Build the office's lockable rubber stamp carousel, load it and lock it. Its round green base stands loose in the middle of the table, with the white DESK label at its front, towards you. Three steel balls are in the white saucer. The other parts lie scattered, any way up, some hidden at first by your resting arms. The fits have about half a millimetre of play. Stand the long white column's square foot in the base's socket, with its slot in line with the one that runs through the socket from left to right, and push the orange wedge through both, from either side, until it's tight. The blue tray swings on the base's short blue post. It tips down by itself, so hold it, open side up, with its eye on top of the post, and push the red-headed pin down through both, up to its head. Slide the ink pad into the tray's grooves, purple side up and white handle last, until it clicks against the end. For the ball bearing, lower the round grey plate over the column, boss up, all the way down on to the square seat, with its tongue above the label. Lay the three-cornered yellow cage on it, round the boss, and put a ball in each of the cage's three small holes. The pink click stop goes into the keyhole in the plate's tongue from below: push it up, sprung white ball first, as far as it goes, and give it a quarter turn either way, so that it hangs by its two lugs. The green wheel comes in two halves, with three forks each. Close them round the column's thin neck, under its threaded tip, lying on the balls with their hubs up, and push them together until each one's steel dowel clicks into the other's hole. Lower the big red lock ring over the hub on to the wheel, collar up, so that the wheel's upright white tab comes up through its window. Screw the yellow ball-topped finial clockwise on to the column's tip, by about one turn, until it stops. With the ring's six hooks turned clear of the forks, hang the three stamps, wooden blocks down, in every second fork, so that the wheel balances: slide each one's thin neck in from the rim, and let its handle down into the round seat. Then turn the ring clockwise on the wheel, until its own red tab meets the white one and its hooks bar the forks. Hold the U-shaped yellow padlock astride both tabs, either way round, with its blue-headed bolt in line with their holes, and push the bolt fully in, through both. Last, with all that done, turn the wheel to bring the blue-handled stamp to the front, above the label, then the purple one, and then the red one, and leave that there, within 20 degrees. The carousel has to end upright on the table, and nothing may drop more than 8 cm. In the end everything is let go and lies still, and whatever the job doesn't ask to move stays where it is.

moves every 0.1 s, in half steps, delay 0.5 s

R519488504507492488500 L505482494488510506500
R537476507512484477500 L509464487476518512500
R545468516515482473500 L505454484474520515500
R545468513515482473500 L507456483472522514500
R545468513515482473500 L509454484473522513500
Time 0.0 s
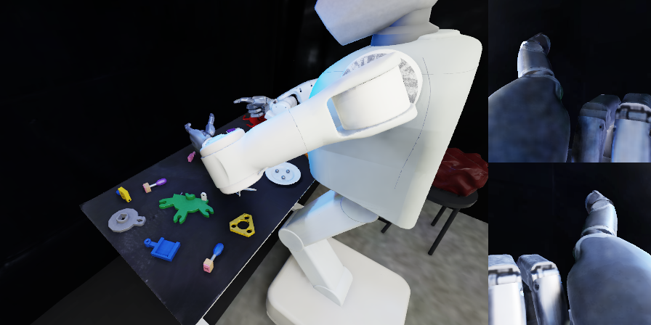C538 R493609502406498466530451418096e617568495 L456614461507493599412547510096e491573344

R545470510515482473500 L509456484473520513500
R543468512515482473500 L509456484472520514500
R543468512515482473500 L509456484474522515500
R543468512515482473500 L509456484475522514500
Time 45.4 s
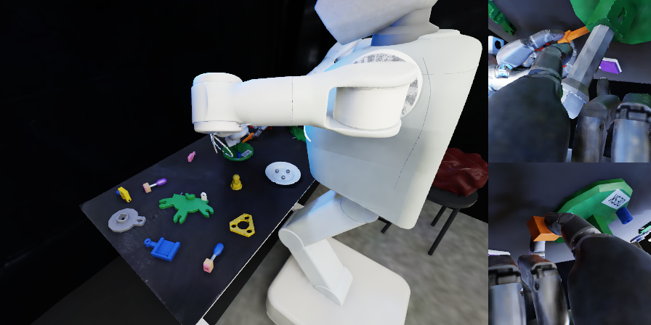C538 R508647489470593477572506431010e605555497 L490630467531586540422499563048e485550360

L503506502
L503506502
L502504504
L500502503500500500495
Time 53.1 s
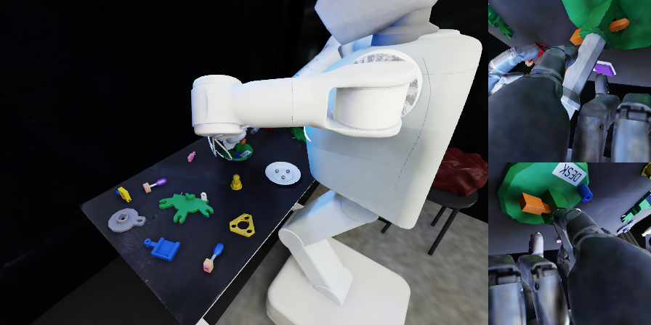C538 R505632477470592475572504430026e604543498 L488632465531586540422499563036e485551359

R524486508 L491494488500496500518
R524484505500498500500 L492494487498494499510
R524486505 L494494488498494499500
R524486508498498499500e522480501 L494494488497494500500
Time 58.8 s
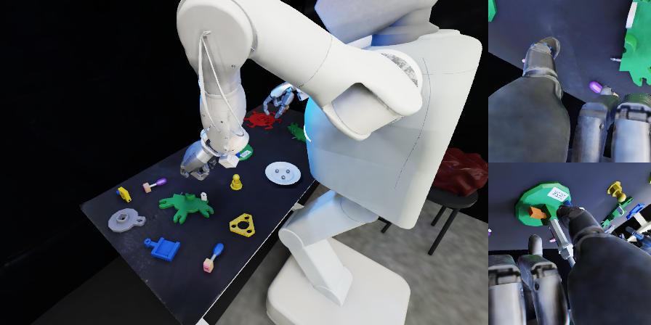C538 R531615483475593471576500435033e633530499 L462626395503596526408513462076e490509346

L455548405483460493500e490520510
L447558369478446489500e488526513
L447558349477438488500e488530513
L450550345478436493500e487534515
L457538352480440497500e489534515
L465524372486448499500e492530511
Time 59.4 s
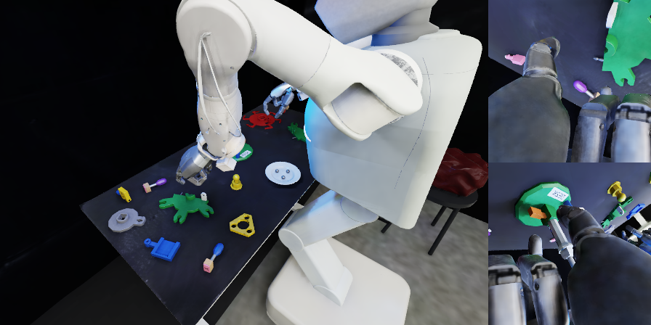C538 R531615483475593471576500435033e633530499 L457630388502598522414513450076e489511347

L475514405490460503500e494522508
L486506445493478502500e496514505
L495502479497492500500e499506502
L500502497
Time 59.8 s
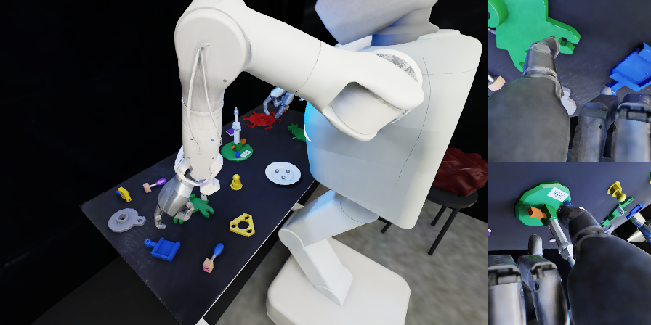C538 R531615483475593471576500435033e633530499 L446641356501600506447506416076e487517349

L500500500
hold
hold
hold
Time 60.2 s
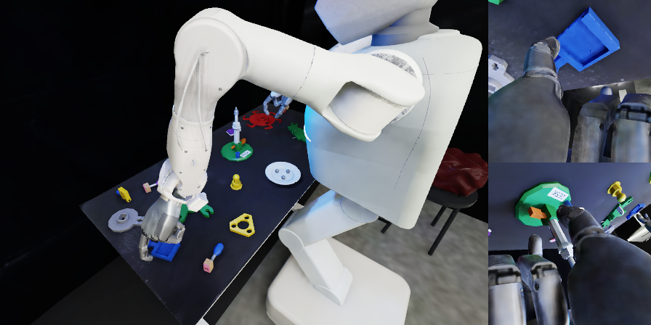C538 R531615483475593471576500435033e633530499 L442643339499600500469500405076e486522351

hold
R503504502e506506499
R516516509495500506500e524524501
R534532518492500511500e551544495
R560546529491502513500e574556487
R591560542491504513500e593556474
R625570549496506509500e604546460
R658574549502504501500e608528448
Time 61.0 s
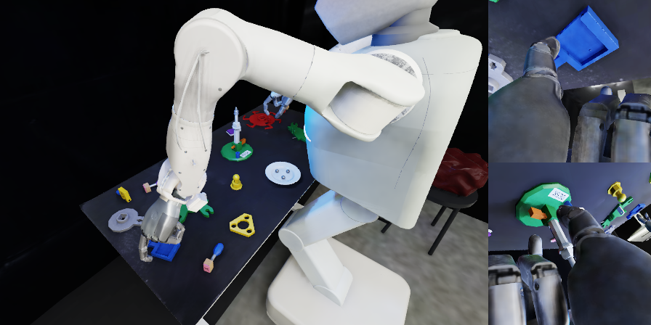C538 R532616483474592471576501435033e635532499 L441643339500600500469500405076e486522351

R678568544506502495500e602508438
R687558533508502489500e589488436
R676544520508498486500e570476442
R641528511508496486500e548474455
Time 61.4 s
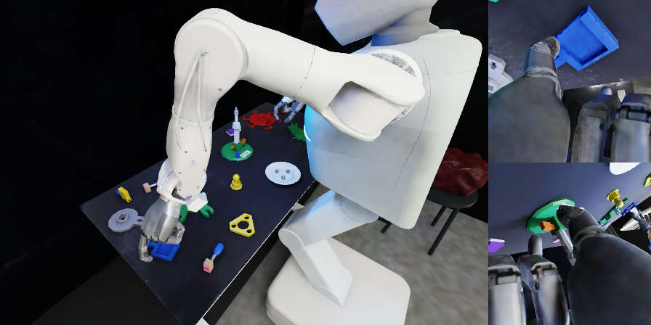C538 R548626490466587466575504434033e651541495 L441643339500600500469500405076e486522351

R585514505504498491500e527482473
R533504502e510492490
R504500501
hold
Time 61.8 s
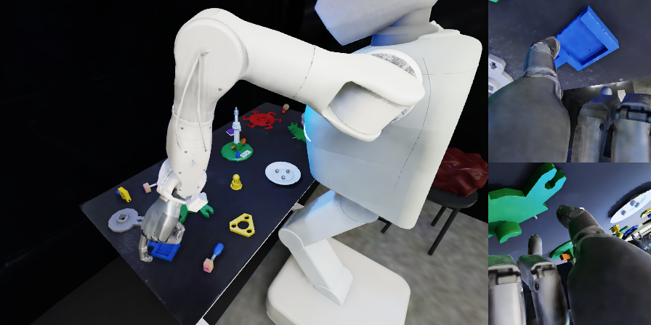C538 R585640498470590470575503434033e671543483 L441643339500600500469500405076e486522351

hold
hold
R502502501 L503502500
R504504501 L506504499
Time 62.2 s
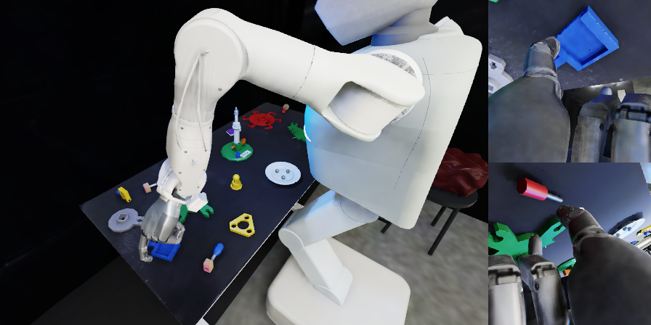C538 R600643500475593472576500435033e676540478 L441643339500600500469500405076e486522351

R503506500 L506504499
R503506500 L506504499e503502537
R503506500 L504506501e504502545
R504506501 L505504504
R504506501 L506504499
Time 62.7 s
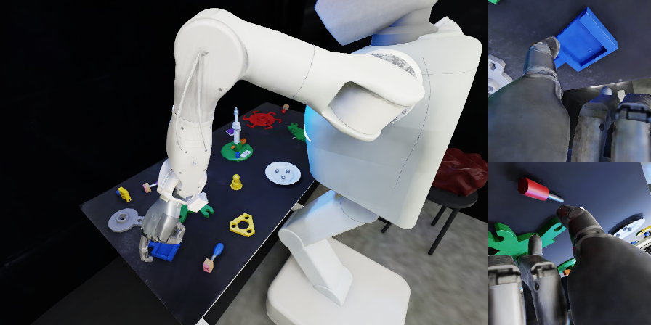C538 R600643500475593472576501435033e676540478 L442644339500600500469500405076e486522352

R503506500 L504504501
R502506501 L504504501e504504528
R502506501500502500500 L506504499e505504534
R503506500 L506504502
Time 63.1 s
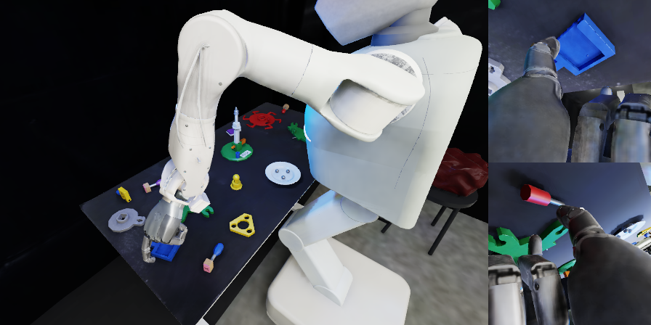C538 R601644500475593472576501435033e676540478 L443645339500600500469500405076e486522356

R504506501 L507506500
R504506501 L504504501
R503506500 L504504501
R503506500 L504506501e503506520
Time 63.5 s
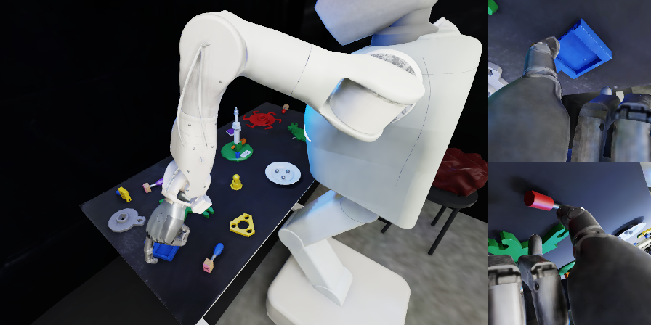C538 R602645500475593472576501435033e675540479 L444645339500600500470500405076e486523359

R503506500 L506506499e503506522
R502506501 L504504501
R502506501 L504504501
R503506500 L504506501
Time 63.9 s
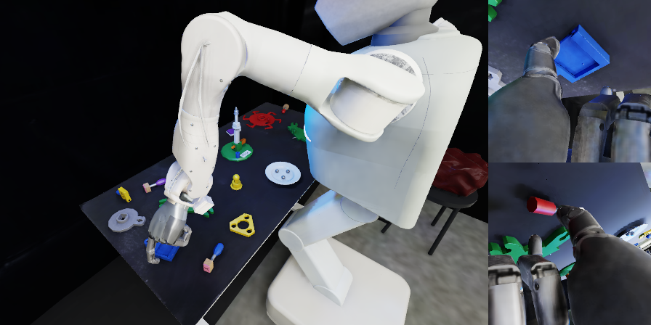C538 R603647500475593472575501434033e675541480 L446646339500600500469500405076e487523361

R503506500502502501500 L506506499
R501506498 L506506499
R503506500 L504504501e502506514
R502506501 L504504501e504506515
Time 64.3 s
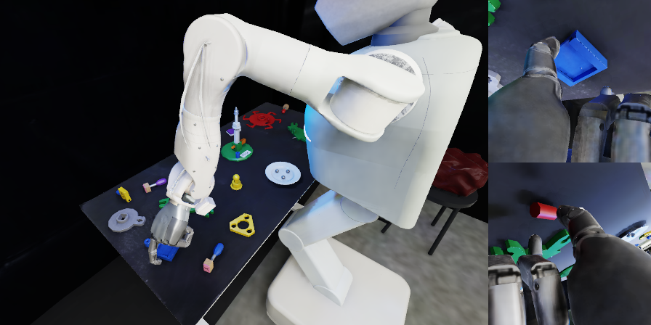C538 R603648501475593472575501434033e674541480 L447647339500600500469500405076e487524364

L503504500
R500504497 L501506498
R500506497 L500506500
R498506499 L500506500
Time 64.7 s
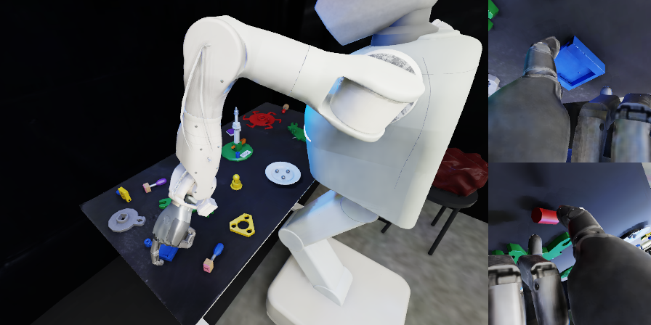C538 R604649501474593473575501433033e674541481 L448648339500600500469500405076e487525364

R498506499 L500508500
R498508499 L500508500
R498506499 L500504500
R498504499 L500504500
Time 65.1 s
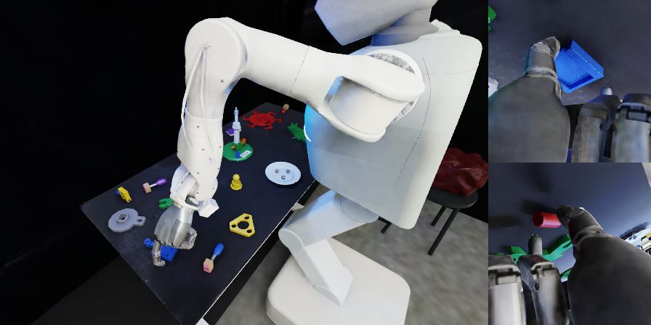C538 R604650501474593473575501433033e673542481 L449649339500600500469500405076e487526365

R498506499 L500508500
R498506499 L498508499
R498506499 L498506499
R498506499 L500504500e502506511
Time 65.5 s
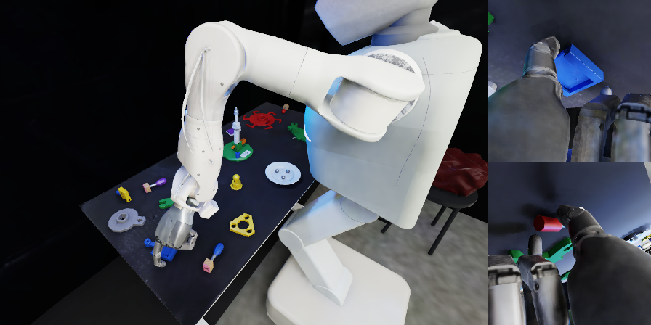C538 R604652500474593473575501433033e672542482 L449651339500600500469500405076e487527365

R500502500500500500491 L500502500500502500492e502504511
R500500500500500500491 L500500500500500500492
hold
R500500503
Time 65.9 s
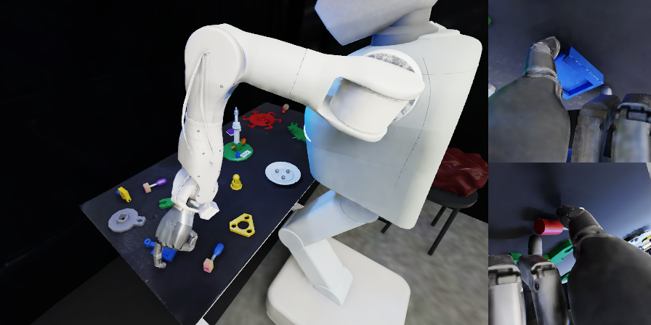C538 R603653500474593473575501433033e671543483 L449652339500600500469500405076e487528366

hold
hold
hold
hold
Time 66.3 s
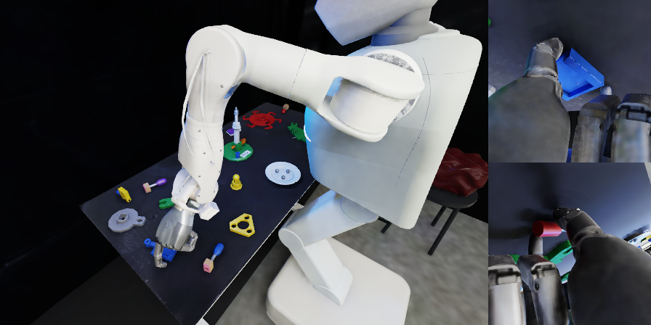C538 R603653500474593473575501434027e671543483 L449652339500600500469500405071e487529367

L499500502500502500500
R500498500 L499500502499504502500
L499500502499502502493
L499500502500500500493
hold
L500500500
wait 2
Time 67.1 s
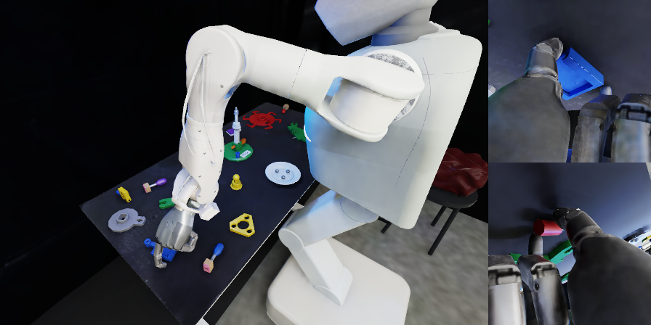C538 R603653500474593473575502433027e671543483 L449652339499600500469499405069e487529367

L500498500
R499500502498502499500 L501498498
hold
L498498499
L497498500502500501494
L499500502502500501494
L500500500500500500495
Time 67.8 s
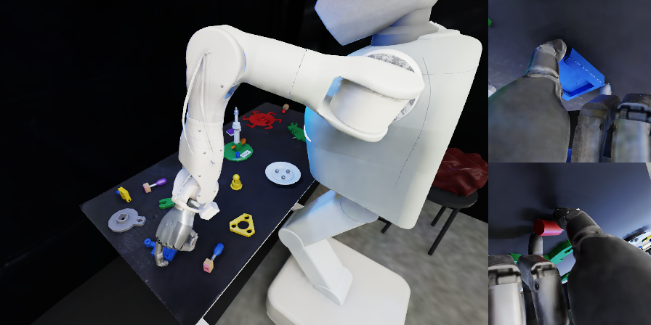C538 R603653500474593473575501433027e671543483 L449652339499600500469499405063e487529367

hold
R500500500500500500474 L500498500500500500460
R500500500500500500474 L500500500500500500460
R500500500500500500492 L500500500500500500460
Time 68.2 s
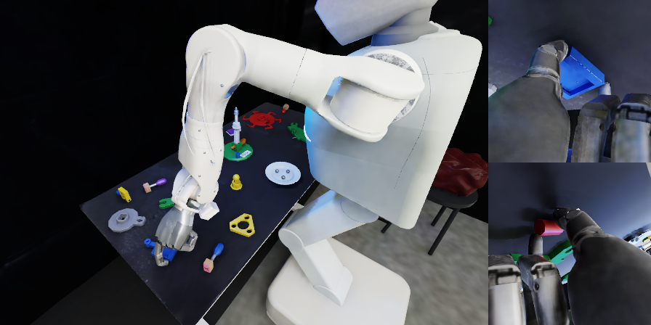C538 R603653500475593473574501433027e671543483 L448652339499600500469500405058e487529367

R500500500500500500492 L500500500500500500460
R500500500500500500492 L500500500500500500460
hold
hold
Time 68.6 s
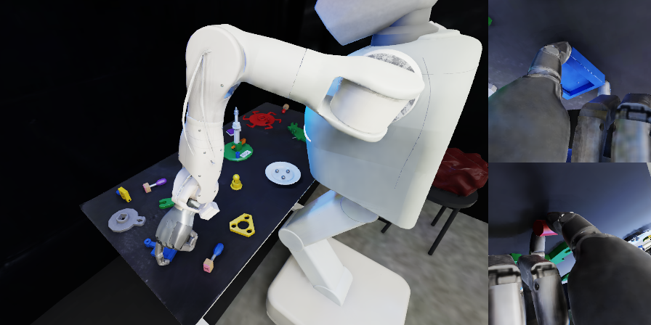C538 R603653500474593473574501433012e671543483 L449652339499600500469500405053e487529367

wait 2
L500472503
L502444504500502500490
L504428525500514500490
L509422541500524500490
L511416553502530501490
L513414557502530501490
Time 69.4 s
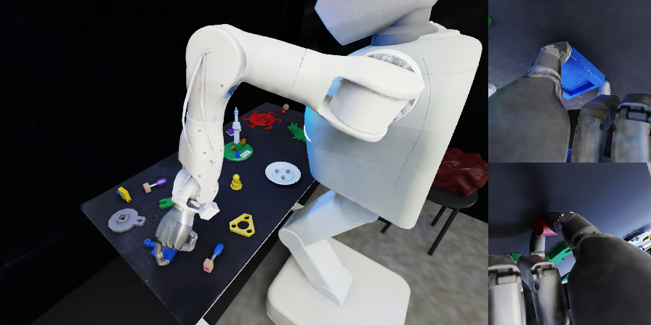C538 R603653500474593473574501433012e671543483 L449651339499600500469500405053e488527367

L513416557500532500490
L513416557500532500490
L513414557499532502490
L513414557499532502490e565430488
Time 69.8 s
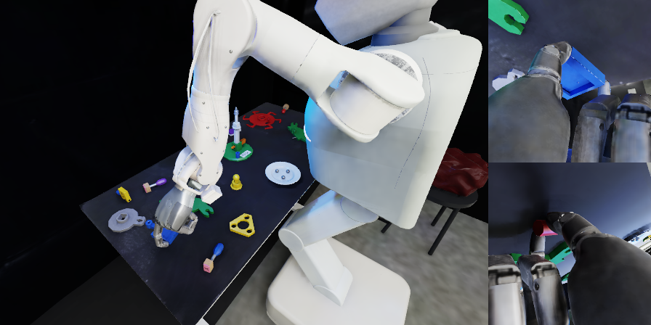C538 R603653500474593473574501433012e671543483 L451636345500600500457500410053e494513370

L508452533500518500490e534458480
L501488508
hold
hold
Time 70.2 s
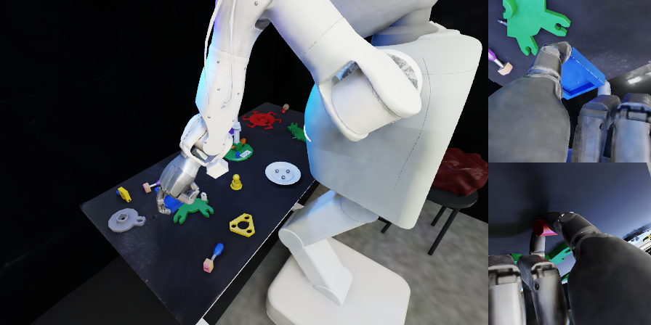C538 R603653500474593473574501433012e671543483 L454618357500600500437500422053e505497374

hold
R500478500
R500456500
R502438501
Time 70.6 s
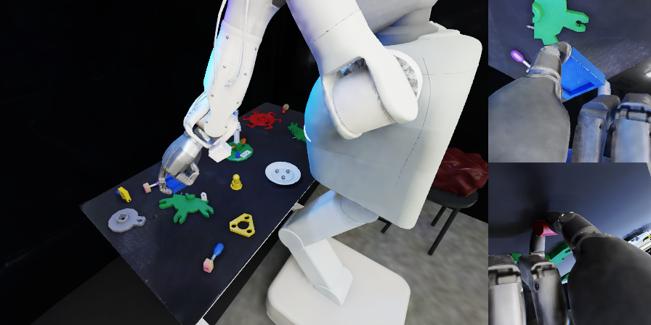C538 R603653500474593473574501433012e672542482 L455609363500600500429500429053e513490373

R502428501
R502458501
R503490500
hold
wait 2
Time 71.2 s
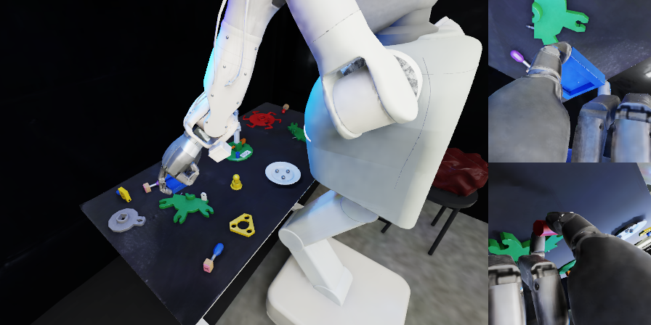C538 R603642500474593473574501433012e677539477 L455609363500600500429500429053e512490373

R494502498498498499492e496502505
R473506490498492496492e485510517
R444512481499486494492e472518532
R421516472500478490492e457526545
R403516463502472487492e443530555
R389512456507468483492e427532558
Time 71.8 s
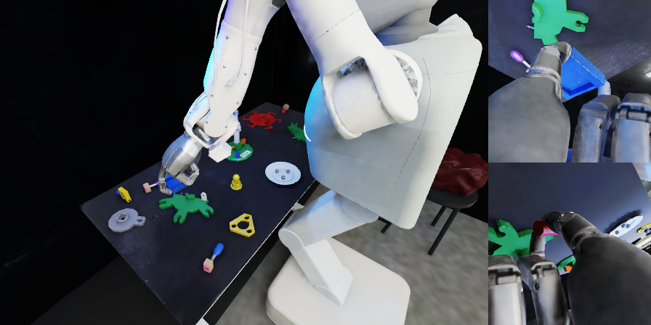C538 R603639500475593473574501433012e679538475 L455609363500600500429500429053e512490373

R385508448511464481492e413530561
R380498447520460483492e397524559
R377486452529458484492e387516553
R383480449536458484492e379512543
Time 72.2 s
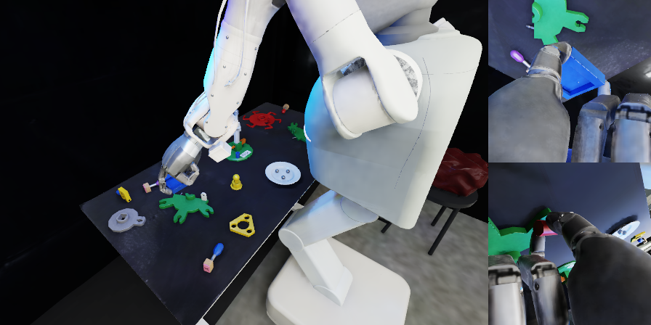C538 R590642496484594470582495443012e672542482 L455609363500600500429500429053e512490373

R387470452541460488492e376504533
R391462452544462495492e377496522
R400454454546464499492e384490509
R412450458543468502492e394486502
